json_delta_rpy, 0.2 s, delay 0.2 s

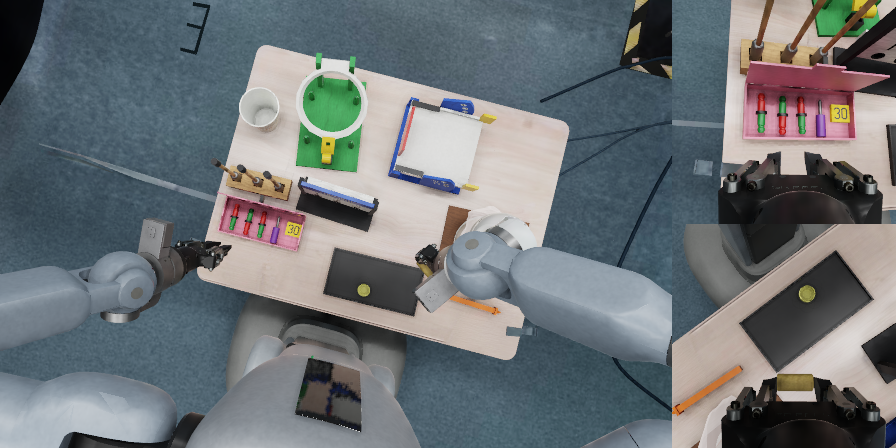R 275 -156 167, -8 6 -100, 59 81 0, 39. L 209 271 127, 26 -25 -93, 0 -97 26, 26. Camera 273 36 1138, 4 1 -100, 26 -97 0

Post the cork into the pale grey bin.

{"right": {"position": {"x": 8.7, "y": -17.1, "z": 5.6}, "rotation": {"roll": -0.5, "pitch": -1.0, "yaw": -0.6}, "grip": 0.00}}
